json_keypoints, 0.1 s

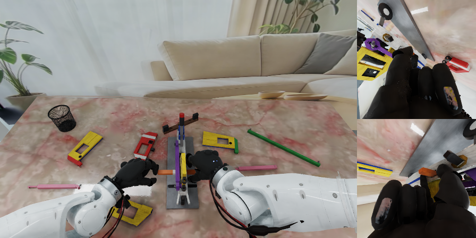R 421 -62 76, -2 66 -75, -100 -2 0, 33, tips -4 -133 192, 7 -169 187, -26 -133 97, -14 -131 88, 7 -125 77. L 405 57 76, 1 -81 -59, 100 2 -1, 11, tips -34 139 189, -30 143 180, -41 124 94, -31 126 85, -12 122 85. Camera 96 -12 689, 68 -1 -73, 0 -100 1
{"right": {"points": [422.6, -141.6, 165.9, 446.8, -61.8, 75.7, 394.3, -63.1, 75.8], "thumb": [-4.1, -133.1, 192.1], "index": [7.3, -169.1, 187.1], "middle": [-26.1, -133.2, 96.6], "ring": [-13.6, -130.6, 87.8], "little": [7.3, -125.0, 76.9]}, "left": {"points": [404.2, 154.5, 146.5, 420.7, 57.5, 76.2, 390.0, 57.0, 76.4], "thumb": [-34.2, 139.1, 188.9], "index": [-29.9, 143.2, 179.6], "middle": [-40.7, 123.7, 93.6], "ring": [-30.6, 125.7, 85.2], "little": [-12.0, 122.5, 84.7]}}

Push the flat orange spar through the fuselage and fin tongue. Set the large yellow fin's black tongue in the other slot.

{"right": {"points": [422.7, -141.7, 165.9, 446.7, -61.9, 75.7, 394.6, -63.2, 75.8], "thumb": [-4.1, -132.4, 192.4], "index": [7.0, -169.6, 187.5], "ring": [-13.7, -130.7, 87.8]}, "left": {"points": [403.3, 156.3, 144.1, 422.9, 59.1, 74.4, 388.9, 58.3, 74.4], "ring": [-30.7, 125.8, 85.1]}}
